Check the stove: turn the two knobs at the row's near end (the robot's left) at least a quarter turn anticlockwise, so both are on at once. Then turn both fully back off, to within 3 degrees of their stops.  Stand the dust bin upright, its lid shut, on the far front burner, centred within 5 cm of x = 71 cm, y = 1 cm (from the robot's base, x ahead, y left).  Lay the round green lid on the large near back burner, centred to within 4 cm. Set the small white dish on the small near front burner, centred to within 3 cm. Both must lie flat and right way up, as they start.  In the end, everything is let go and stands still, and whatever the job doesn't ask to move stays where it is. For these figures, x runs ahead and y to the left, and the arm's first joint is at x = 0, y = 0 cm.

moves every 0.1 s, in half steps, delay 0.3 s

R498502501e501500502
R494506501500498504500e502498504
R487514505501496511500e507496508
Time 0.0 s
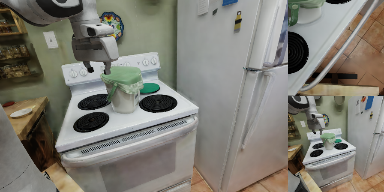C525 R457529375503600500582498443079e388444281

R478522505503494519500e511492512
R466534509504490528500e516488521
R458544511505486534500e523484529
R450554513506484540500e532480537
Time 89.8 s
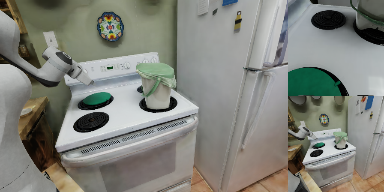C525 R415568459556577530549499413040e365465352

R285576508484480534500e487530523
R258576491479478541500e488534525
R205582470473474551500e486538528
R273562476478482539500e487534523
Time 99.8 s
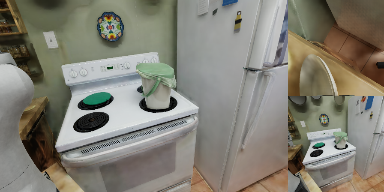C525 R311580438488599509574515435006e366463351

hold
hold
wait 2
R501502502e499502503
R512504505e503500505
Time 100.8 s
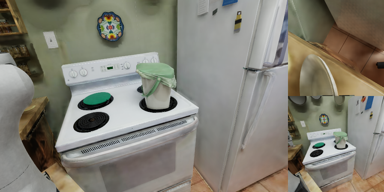C525 R312580438488599510574515434006e366463351

R604510519490488508495e547488524
R612510514488486511495e555484525
R618508508487486514495e563480523
R626506502486484517495e568478520
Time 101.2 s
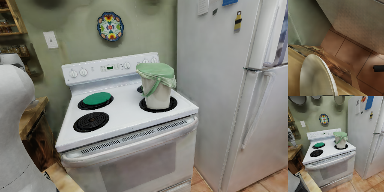C525 R322583441490599509575513435006e369463353

R631506494487484518495e571476518
R635506488489482522495e577476515
R636506482490482524495e579476511
R637504475491482525495e582476508
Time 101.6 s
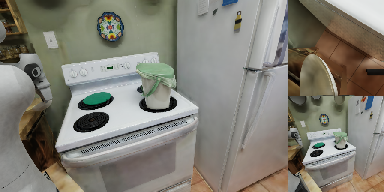C525 R342585444488599504578512438006e376461356

R636502469495482528495e582474503
R633500464499482528495e583474498
R629498457503482530495e583474493
R623498451506484531495e582474487
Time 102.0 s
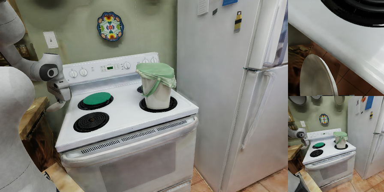C525 R365588443482598498581514443006e387459359

R616496446507484530495e580474484
R609494445512486530495e577476478
R599492444515486528495e573476476
R592490443520486528495e569476471
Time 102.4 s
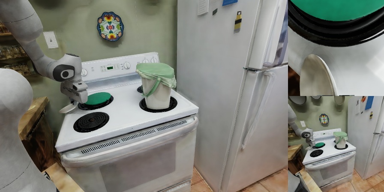C525 R388590437473596497583522449006e398456359

R583490443521488525495e562478468
R576488443522488524495e557478467
R566486446524490523495e552480467
R557486450525490521495e547480465
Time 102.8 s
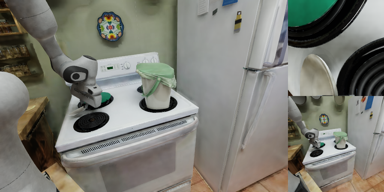C525 R407592428464593500584532456006e408454357

R550484454526492518495e543482465
R541484459525494516495e539484467
R534484466524494514495e533484468
R526484472523496513495e528486471
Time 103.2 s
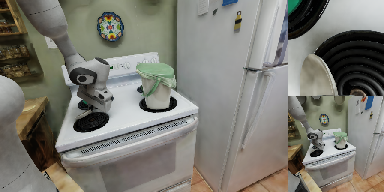C525 R420592419457590505583541463006e415452354

R516484480520496512495e521488475
R509484488520496512495e516490480
R501484497516498509495e511492483
R494484506514498508495e507494487
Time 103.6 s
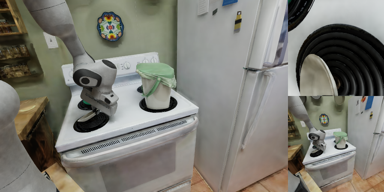C525 R427592412454588510582546468006e420450350

R491484512512498509495
R489486513511498508495
R489486513511500508495
R492486514511500508495
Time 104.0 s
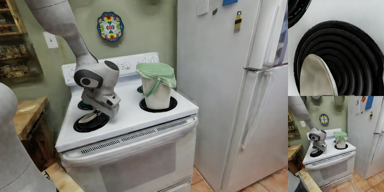C525 R429592409453587512582548470006e422449349

R492486514511500508495
R492486514511500508495
R492486514511500508495
R492486514511500508495
R495488512510500506495
R498492508507498505495
R500496504
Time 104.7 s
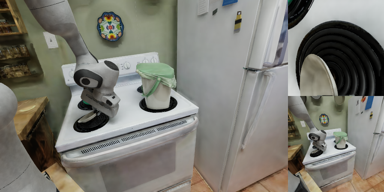C525 R428591410452587513582550470006e422449349

hold
hold
R497502504
R499502503
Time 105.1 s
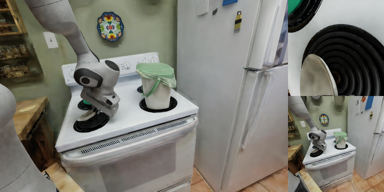C525 R428590410450585516581552472006e422449348

R500502504
hold
hold
hold
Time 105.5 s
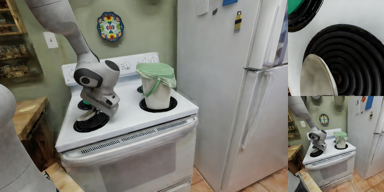C525 R428590410450585516581553473006e422449348

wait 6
R501510502
R501520502
R501528502
R501538502
R503544501
R504548503
R505548504
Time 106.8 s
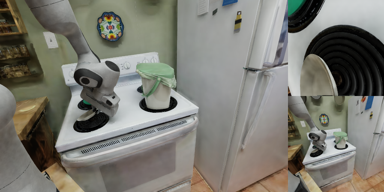C525 R427590411449584517580554473006e422449348

R506548503
R506540503
R506530503
R505526502497500495526
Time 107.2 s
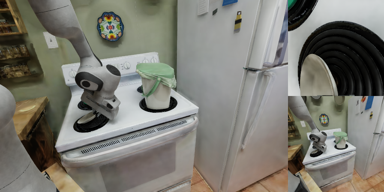C525 R427594410448584517580554473006e424451351

R503524501497500495526
R504524500497500495523
R503522501
R505520502
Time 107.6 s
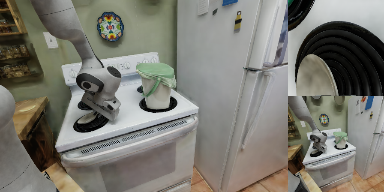C525 R427596411448584517579555473019e424452353

R505520502
R505520502
R512508498
R518498495
R524486494
R529474491
R530446488497498495513
R528418485496498497513
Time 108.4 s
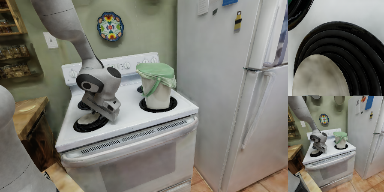C525 R428596411448584518579554473032e424452353

R525388479495500498509
R520368473494500497500
R516358466494500497500
R514356463493500495500
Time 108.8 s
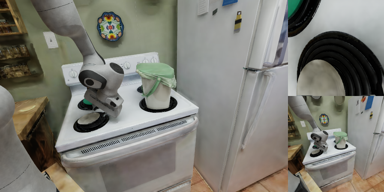C525 R432590412449584519580555474044e424450348

R507400462493502495500
R503444464493502495500
R498484467491502496500
R497506470488500495500
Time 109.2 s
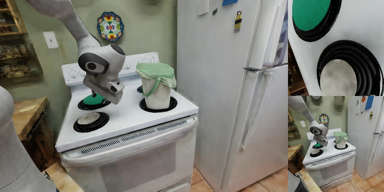C525 R435571413448583519580555475044e420442335

R499514473486500496500
R501512477488500495500
R502510478488500495500
R503508480488500495500
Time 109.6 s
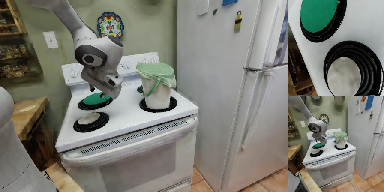C525 R435565411449583521580555476044e417440328

R503508480489500497500
R503508480489500497500
R503508480489500497500
R503508480489500497500
R503508480489500497500
R503508480488500495500
R503508480488502495500
R504508482488502495500
R504508482489500497500
R504508482491500496500
R504508482491500496500
R504508482491500496500
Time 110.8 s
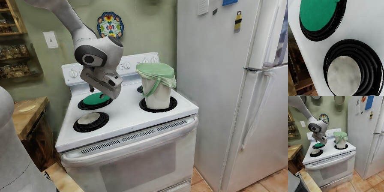C525 R435565411448583520580555475044e417440328

R504508482491500496500
R504508482491500496500
R502508483491500496500
R500506488494500497500
R499502494
hold
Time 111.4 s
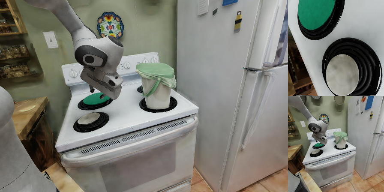C525 R435566409449584519580554474044e417440328

hold
hold
hold
hold
hold
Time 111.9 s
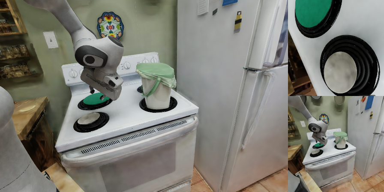C525 R436566408449584517580554474044e417440327

hold
hold
hold
hold
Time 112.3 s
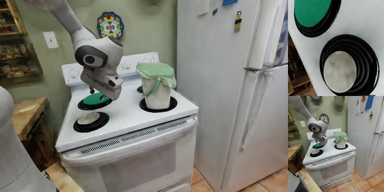C525 R435566408449585516580553473044e417440328

hold
hold
hold
hold
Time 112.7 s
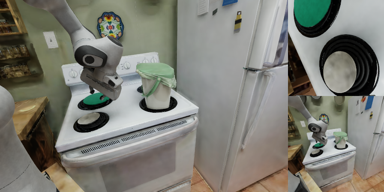C525 R435566408450585517581553473044e417440327

done
